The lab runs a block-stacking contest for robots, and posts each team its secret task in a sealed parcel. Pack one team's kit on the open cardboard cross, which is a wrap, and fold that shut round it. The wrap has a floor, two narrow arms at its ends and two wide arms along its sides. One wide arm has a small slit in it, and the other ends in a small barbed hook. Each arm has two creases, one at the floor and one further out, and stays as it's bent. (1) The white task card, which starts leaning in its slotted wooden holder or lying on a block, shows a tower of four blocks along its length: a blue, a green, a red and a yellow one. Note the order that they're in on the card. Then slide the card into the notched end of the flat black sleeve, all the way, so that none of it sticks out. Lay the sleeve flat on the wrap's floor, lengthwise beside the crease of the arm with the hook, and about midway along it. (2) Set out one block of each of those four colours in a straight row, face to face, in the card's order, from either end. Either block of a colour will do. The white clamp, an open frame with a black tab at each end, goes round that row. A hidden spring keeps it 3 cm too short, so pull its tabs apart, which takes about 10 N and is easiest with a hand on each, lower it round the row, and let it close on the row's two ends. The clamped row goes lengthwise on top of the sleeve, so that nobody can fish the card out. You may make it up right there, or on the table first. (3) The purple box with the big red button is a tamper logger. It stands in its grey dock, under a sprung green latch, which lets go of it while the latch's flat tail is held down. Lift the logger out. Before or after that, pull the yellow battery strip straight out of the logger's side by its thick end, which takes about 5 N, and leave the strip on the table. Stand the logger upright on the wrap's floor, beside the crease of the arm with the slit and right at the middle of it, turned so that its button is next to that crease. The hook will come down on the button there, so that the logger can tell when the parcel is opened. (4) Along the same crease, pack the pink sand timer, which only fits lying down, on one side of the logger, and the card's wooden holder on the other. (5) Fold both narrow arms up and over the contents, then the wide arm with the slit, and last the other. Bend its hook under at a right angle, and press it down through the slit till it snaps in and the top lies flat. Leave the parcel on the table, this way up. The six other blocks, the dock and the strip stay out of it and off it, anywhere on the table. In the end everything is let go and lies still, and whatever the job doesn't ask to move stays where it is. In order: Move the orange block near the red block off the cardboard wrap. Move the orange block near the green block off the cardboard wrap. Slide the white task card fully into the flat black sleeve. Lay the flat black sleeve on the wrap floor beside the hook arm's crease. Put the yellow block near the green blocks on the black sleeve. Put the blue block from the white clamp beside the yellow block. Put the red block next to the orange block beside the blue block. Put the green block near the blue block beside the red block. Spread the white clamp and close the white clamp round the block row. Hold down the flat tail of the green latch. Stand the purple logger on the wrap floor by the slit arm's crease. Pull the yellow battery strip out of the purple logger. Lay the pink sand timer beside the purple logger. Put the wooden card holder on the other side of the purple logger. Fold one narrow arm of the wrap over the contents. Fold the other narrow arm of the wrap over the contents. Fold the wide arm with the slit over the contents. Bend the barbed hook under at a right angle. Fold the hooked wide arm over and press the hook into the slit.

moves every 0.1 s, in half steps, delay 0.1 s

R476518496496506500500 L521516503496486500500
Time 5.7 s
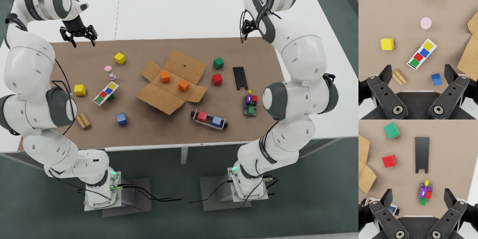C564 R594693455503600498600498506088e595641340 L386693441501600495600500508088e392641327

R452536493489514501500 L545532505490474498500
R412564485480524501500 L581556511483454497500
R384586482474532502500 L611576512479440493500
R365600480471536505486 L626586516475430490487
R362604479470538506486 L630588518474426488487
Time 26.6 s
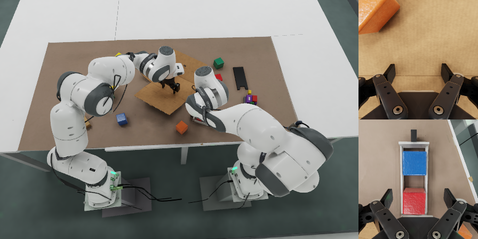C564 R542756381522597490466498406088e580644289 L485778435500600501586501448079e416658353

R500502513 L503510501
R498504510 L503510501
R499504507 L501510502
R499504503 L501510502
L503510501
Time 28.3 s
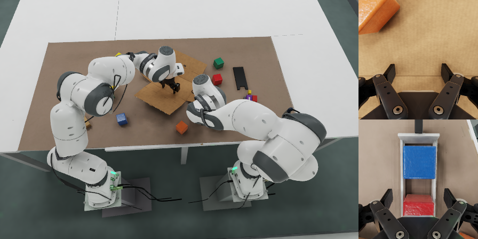C564 R543771382524597492467501406088e578642299 L485778435500600501586501448079e416658353

R509516496 L501510502
R510510497 L503510501
R510508497 L501510502
R510508497 L501510502
R510506497 L501510502
R508506498 L501510502
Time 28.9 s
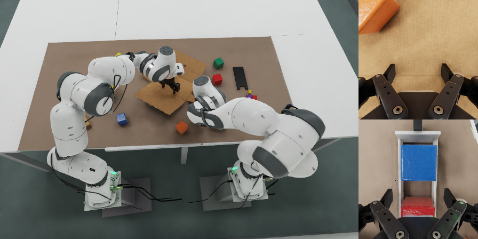C564 R543773382524597491467500406088e578641302 L485778435500600501586501448079e416658353

R506504499 L501510502
L501510502
L503510501
L503510501
L501510502
R500498500500500500460 L503508501
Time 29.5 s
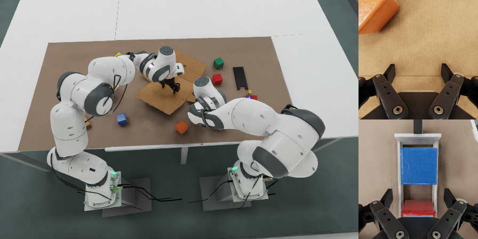C564 R544774382524597491466500406088e578641302 L485778435500600501586501448079e416658353

R500498500500500500460 L503506501
R500498500500500500460 L495506489
R500498500500500500460 L486506476
R500498500500500500460 L479506461
R500498500500500500460 L471506450
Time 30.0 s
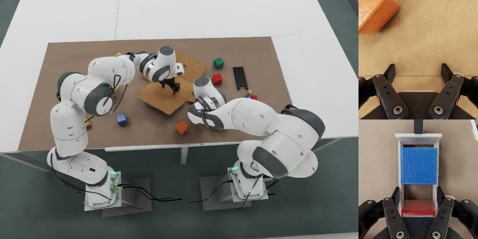C564 R544774382524597491466500406064e578641302 L485778435500600501586501448079e416658353

R508498512500484500460 L462506436
R515498522500470500490 L455506424
R520498532500456500490 L447506415495500503500
R525498537498452501490 L442506410492500502500
R529500539498448501490 L440508407490500503500
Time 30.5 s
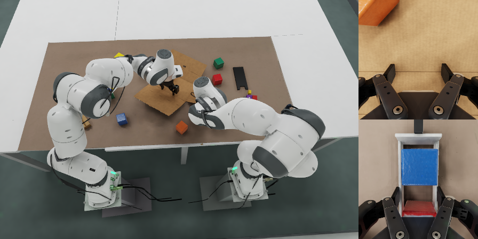C564 R546774384526596495479501402064e578641302 L483778432501600504586501448079e415655350

R529500539497448504490 L439510405490500503500
R527502540497448504490 L439512403490500503500
R500500500500500500490 L500500500500500500500
R500500500500500500490
R496500496
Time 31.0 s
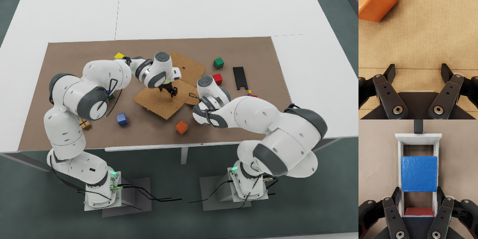C564 R550773390527596502501501400064e579641303 L481777429501600505586502449079e414653347

R496498497
hold
hold
L498498496e499498498
Le499498498
Le499498498
Le499498498
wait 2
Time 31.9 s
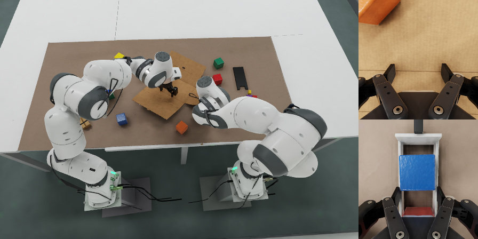C564 R550773390527596502501502400064e579641302 L482778429501600505586502449079e414653347

hold
hold
hold
hold
Re499500503
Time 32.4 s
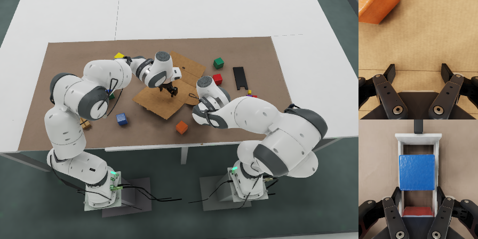C564 R550773389527596502501501400064e579641302 L482778429500600504586502449079e414653347

R498500501e498500501
Re498500501
Re498500501
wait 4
R508502512500484500490 L502478504
R514502524500468500490 L504456507
R521502534500458500490 L504426507
R529504544503452501490 L502400508
R533508544503450501490 L507392519504500496500
R535512543503448501490 L512394530507500492500
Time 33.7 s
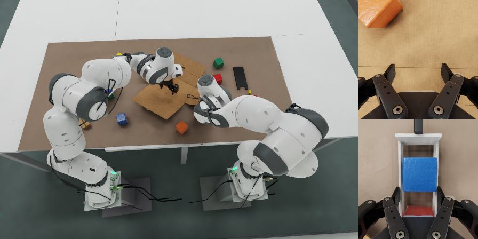C564 R552772394526596506523500403064e579641303 L482770430499600504586503448079e414652346

R535514539501448502490 L536420567512500488500
R532514538501448502490 L556448604515500481500
R532514538501448502490 L572470636519502479500
R529514537503448501490 L585488661522504478500
R529514535503448501490 L592500680527504478500
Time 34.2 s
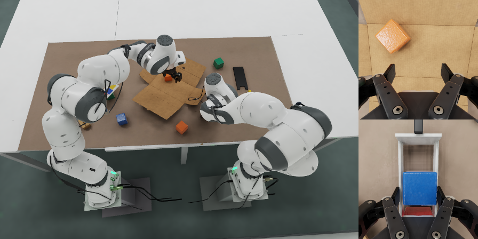C564 R557772402522597513553499415064e581640305 L489755443505599514586503449079e414653346

R526512534501448502490 L595504687530504479500
R518512522501462502490 L597500686530504479500
R510512511501478502490 L600494683530504480500
R503512501503488501490 L597488677530504480500
R498510496503494501490 L596486676531504482500
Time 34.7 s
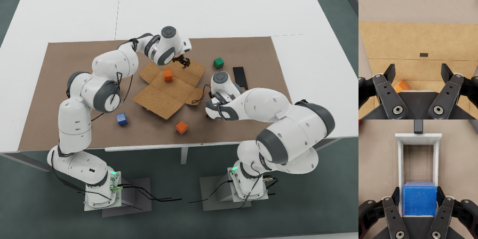C564 R561773407518597517572499430064e583639309 L504755472517594529586500449079e421668361

R498508496 L584486655528504484500
R498508496 L574488640526504485500
R500508496 L551492598520504490500
R501506497 L532492564513504496500
R501504497 L516490537509504500500
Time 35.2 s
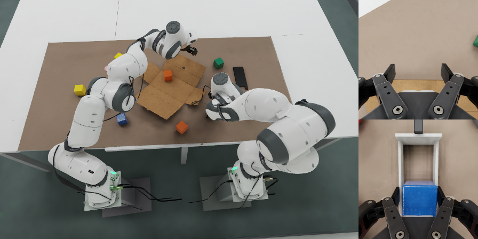C564 R561773407517597519574500432064e583639309 L516754493526588539586498448079e429688371

L509484522507502501500
L505482515507502501500
L504486512507502501500
L503492510
L501498506
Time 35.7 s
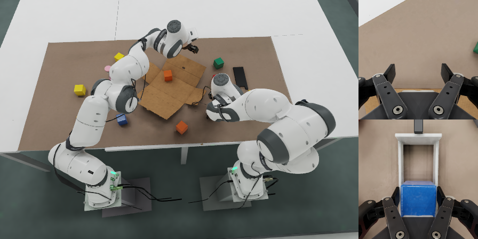C564 R561774407517597519574500433064e583639309 L517753496526587541585499448079e431693372

L503500505
L502502504
L502502504
hold
hold
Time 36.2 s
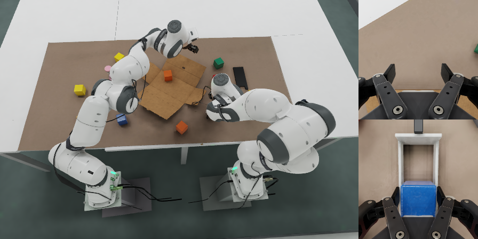C564 R561774407517597519573500432064e583639309 L517753497526587542585500447079e431693372

hold
hold
hold
hold
hold
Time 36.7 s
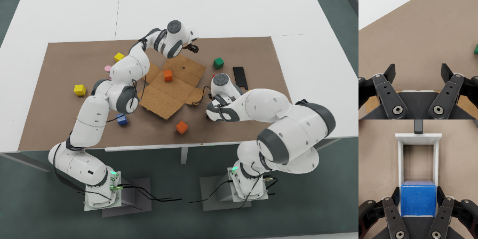C564 R561774407517597519573500432064e583639309 L517753497526587543585500447079e431694372

R500500500500500500516 L499526498
R500500500500500500516 L498550496
R500500500500500500516 L496568491
R500500500500500500513 L492574484
R497478499 L483556470
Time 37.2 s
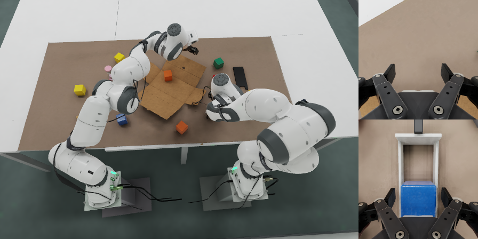C564 R561774407517597519573500432080e584639308 L518759497527586543585500447079e431695373

R496458496 L472532458
R495422494 L462510445
R496390491 L451496433495496503500
R512376514496488504505 L442490424493496504500
R528376538492478511505 L438488419493496504500
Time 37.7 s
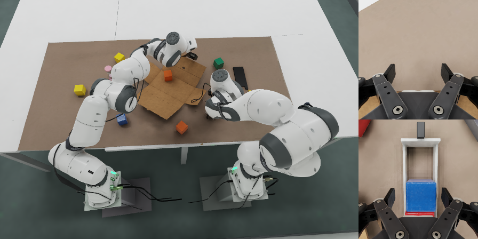C564 R560766408518597518573499432081e585639305 L517765494528585544584500445079e429691372

R551396571484466517500 L436492416493494504500
R565420595477458521500 L437496413495494503500
R570452615469454522500 L439500412495494503500
R569478631464450522500 L439502412495496503500
R567500643460448522500 L447502428493496504500
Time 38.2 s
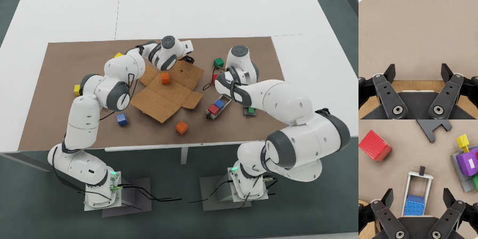C564 R573747422510599514586498450086e590639306 L511764485528585544584500445079e425679368

R565512653459448520500 L455500444493494504500
R562524657459448520500 L463498458495494503500
R560528658460448518500 L472500467496494500500
R560542651461448515500 L474500470496494500500
R562554648462448512500 L476502474496494500500
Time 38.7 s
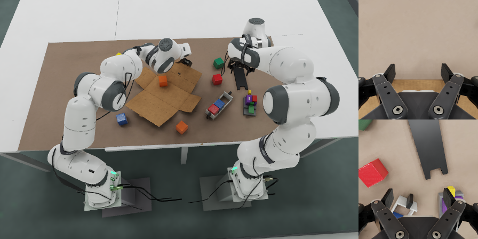C564 R589749447502600493598497479086e595642340 L508764480528586543584501446079e423673365

R555558629469454509500 L478502473496496502500
R547558613473460509500 L483506475
R527536576481472507500 L489510479
R509512545488482508500 L497514486
R497492521495488507500 L501512493
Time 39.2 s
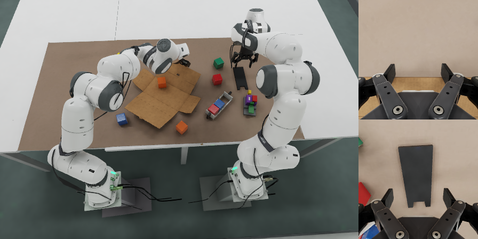C564 R600761467503597476600497501086e600657369 L505763477526586543585501448079e421670363

R494478505498492505500 L504508500
R492476497498492505500 L504504504
R493480495498492505500 L505502506
R492484493498494505500 L505502506
R493490495 L505502506
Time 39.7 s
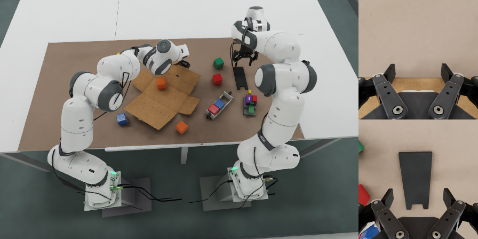C564 R600760469503597475600498504086e600660372 L505764476526587542585500447079e421669363

R496494496 L505502506
R496500497 L504502507
R496502497 L504502507
R496504497 L504502507
R496504497 L504502507
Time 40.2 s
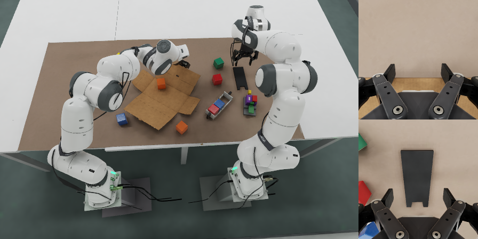C564 R600759469502597475600499506086e600660372 L505764476526587542585500447079e421669363

R496504497 L504500507
R495504498 L504500507
R495504498 L504498504
R496504497 L504498503
R497504499
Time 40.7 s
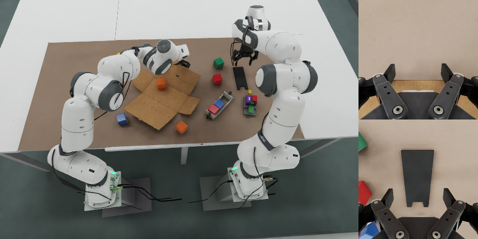C564 R600759468502597475600500506086e600660372 L505764477526587542585500447079e421670363

hold
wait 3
L504482509
L512464519
L507442514496498502500
L500426504493496504500
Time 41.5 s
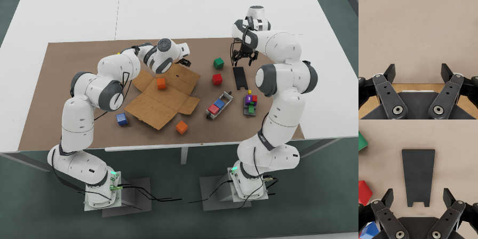C564 R599759468501597474600500505086e600660372 L506761479527586543585500448079e421670363

L478440482480484510500
L456454457468472516500
L437472435455458518500
L432482422448450517500
L433490415443446515500
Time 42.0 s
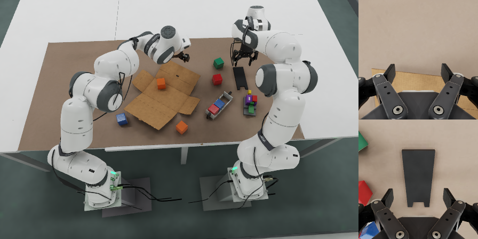C564 R599759468501597474600500505086e600660372 L500754476513593533592501460079e421668362

L432496413442444513500
L434498417439444508500
L438502419439444503500
L443504421438444497500
L444508423437444494500
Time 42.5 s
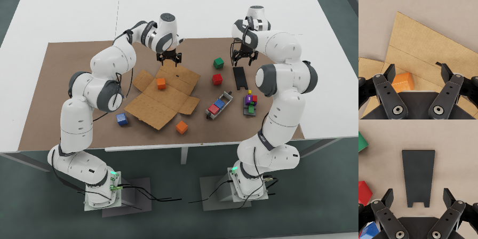C564 R599759468501597475600500505086e600660372 L484752461498600499600502493079e420668362

L445508425437444489500
L445504425437444486500
L457500432445450483500
L466496436452456484500
L488492453467470487500
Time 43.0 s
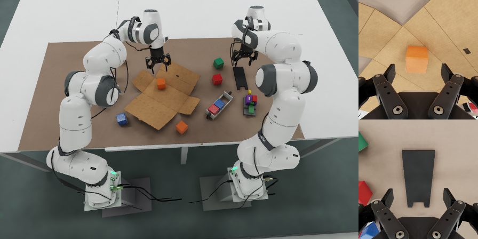C564 R599759468501597475600500505086e600660372 L471755450508593465596501527079e414671367

L505490462479482490500
L519490466487492493500
L523490466490496494500
L522490467491496496500
L518492469491496496500
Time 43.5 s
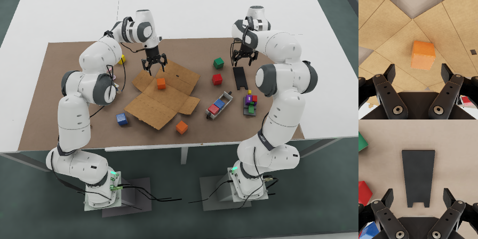C564 R599759468501597475600500505086e600660372 L468755448515590459594501535079e411672368

L513492476494498496500
L506494481
L501492488
L498492492
L496494497
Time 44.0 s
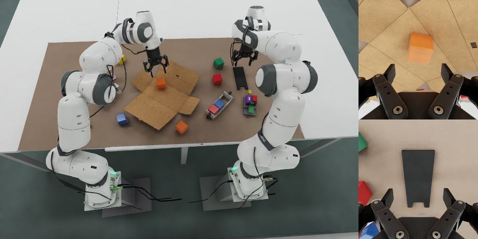C564 R599759468501597475600500505086e600660372 L471754445517588456593500536079e411671368

L497498499
hold
L497504504
L500504504
L501504506
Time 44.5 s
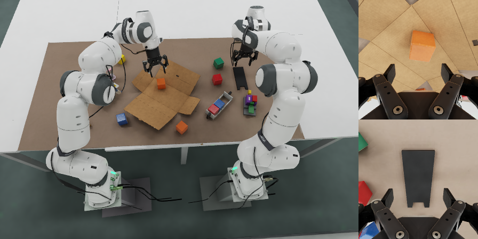C564 R599759468501597475600500505086e600660372 L470753444517588456593501536079e411670367

L503502505
L503502505
L503502505
L503502505
L506502508502512499500
L509502509502524499500
L512502512500536500500
L511504517501542502500
L504508521502532504500
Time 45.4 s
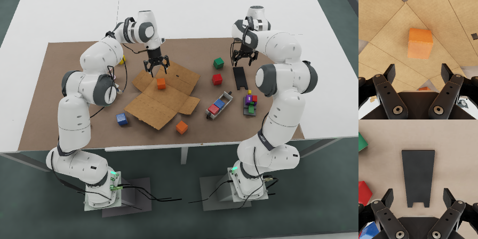C564 R599759468501597475600500505086e600660372 L472752443514588454596499528079e413672368

L498510523502522504500
L493538513499512503500
L487562502500508504500
L487578493502508504500
L488588490502508504500
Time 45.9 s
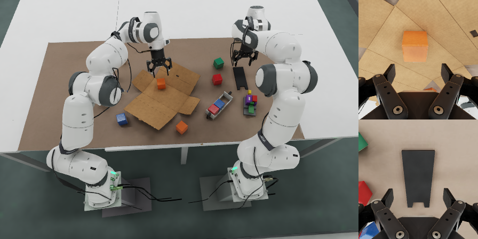C564 R599759468501597475600500505086e600660372 L474757443510587453598499519079e416677370

L488580486504508503500
L488568486504506503500
L487542493504506503500
L487522497504506503500
L487508502504506503500
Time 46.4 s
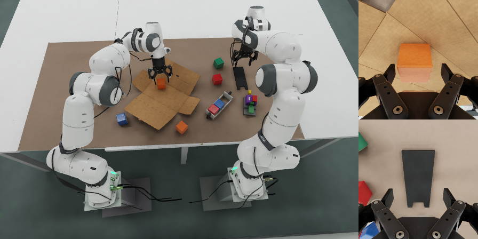C564 R599759468501597475600500505086e600660372 L474769441510587452598499519079e416677371

L488502504505506502500
L488502504505506502500
L488502504505506502500
L489500501504506503500
L493498499
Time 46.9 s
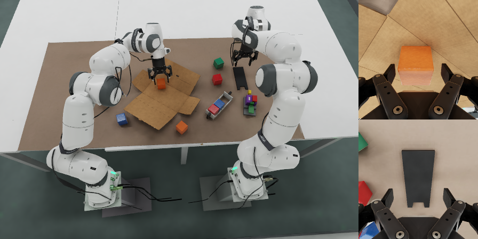C564 R599759468501597475600500505086e600660372 L473770441509588453598500518079e416677371

L495498498
L496498500
L496500500
hold
hold
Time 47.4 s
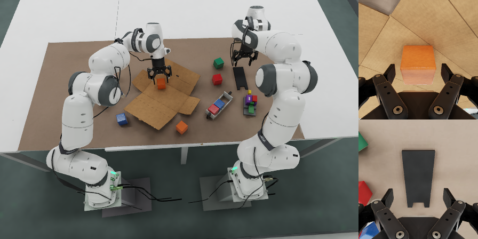C564 R599759468501597475600500505086e600660372 L473770441508588453599500516079e415677370

hold
hold
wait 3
L501500502500500500460
L501500502500500500460
L501500502500500500460
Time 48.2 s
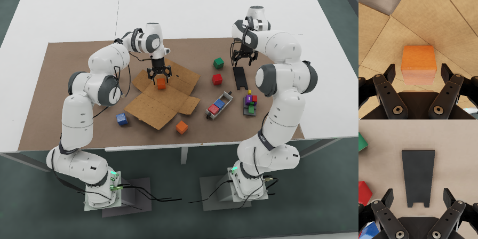C564 R599759468501597475600500505086e600660372 L472770441508588453599500516071e415677370

L501500502500500500460
L501500502500500500460
L501500502500500500460
L501500502500500500460
hold
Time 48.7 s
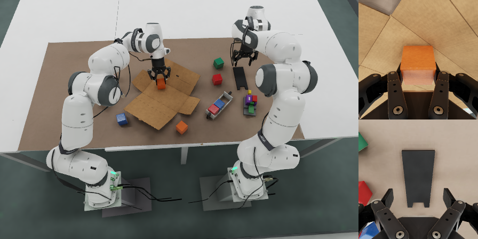C564 R599759468501597475600500505086e600660372 L472770441508588453599500516050e415676370

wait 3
L501468502
L501436502
L496408511500492500490
L491388518498482501490
L478390542498460501490
L469400564496438500490
L463428583494424496490
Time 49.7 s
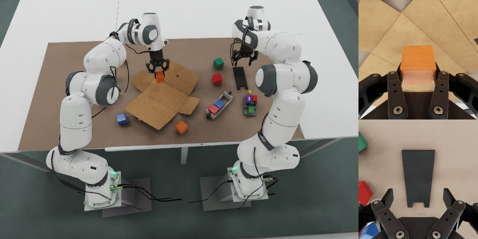C564 R599759468501597475600500505086e600660372 L471755446511590457597500525050e413674369

L461450593493416495490
L463474597492414493490
L471490604495412494490
L476510608495412494490
L478524609495412494490
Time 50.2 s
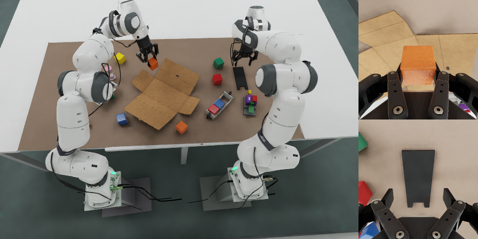C564 R599759468501597475600500505086e600660372 L461747463530590468572500569050e407674371

L477558607495412494490
L477590607496412493490
L485606581494430492490
L491610554494448492490
L502586526494468492490
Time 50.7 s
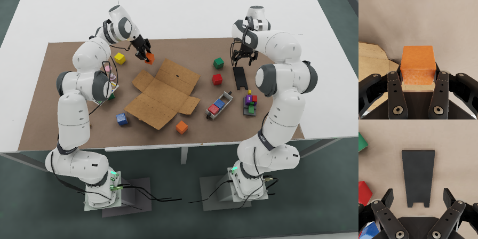C564 R599759468501597475600500505086e600660372 L454760483542590488531499595050e404679375

L508560512495480494490
L511528504495488494490
L510506502497490495490
L511500499497492495490
L511500499497492495490
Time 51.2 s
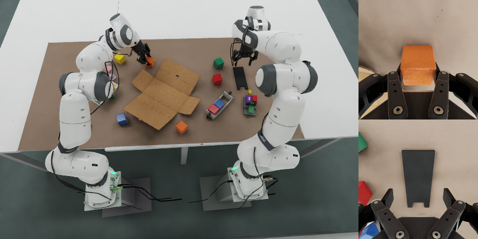C564 R599759468501597475600500505086e600660372 L453770485544589490523499597050e403682377

L510500497496492496490
L510500497496492496490
L508500498497494495490
L506500499498496496490
hold
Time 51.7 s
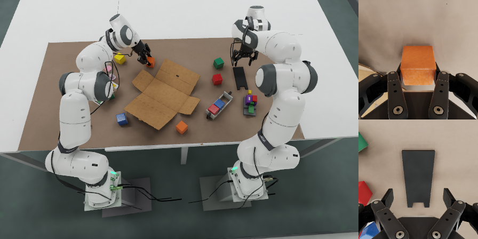C564 R599759468501597475600500505086e600660372 L454770485546588490521500598050e403682377

hold
hold
hold
L499500498500500500517
L499500498500500500517
